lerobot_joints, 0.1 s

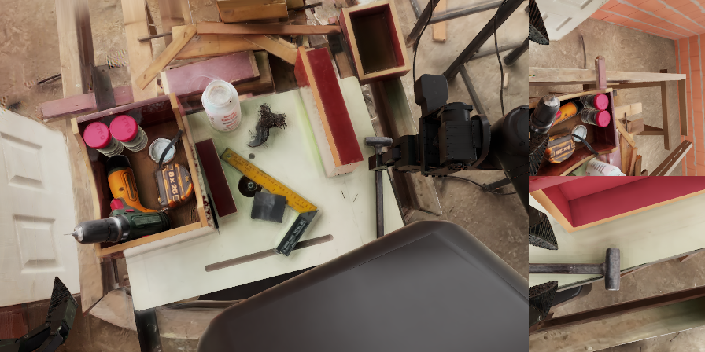R joints 17 -27 -11 -108 -111 68 -72, 245 -286 54, 9 13 -99, -38 -91 -15, 39. L joints 56 7 50 -160 26 47 -33, 267 348 295, 79 -18 -58, -23 -97 -2, 95. Camera 155 23 923, 19 -7 -98, -36 -93 0
{"right_j1.pos": 17.2, "right_j2.pos": -26.9, "right_j3.pos": -10.9, "right_j4.pos": -107.6, "right_j5.pos": -110.7, "right_j6.pos": 68.2, "right_j7.pos": -72.0, "right_grip.pos": 41, "left_j1.pos": 56.4, "left_j2.pos": 6.7, "left_j3.pos": 49.5, "left_j4.pos": -159.9, "left_j5.pos": 26.3, "left_j6.pos": 47.2, "left_j7.pos": -32.8, "left_grip.pos": 100}

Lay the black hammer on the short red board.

{"right_j1.pos": 17.4, "right_j2.pos": -27.0, "right_j3.pos": -9.6, "right_j4.pos": -107.3, "right_j5.pos": -111.9, "right_j6.pos": 66.9, "right_j7.pos": -73.7, "right_grip.pos": 40, "left_j1.pos": 56.4, "left_j2.pos": 6.7, "left_j3.pos": 49.5, "left_j4.pos": -159.9, "left_j5.pos": 26.3, "left_j6.pos": 47.2, "left_j7.pos": -32.8, "left_grip.pos": 100}
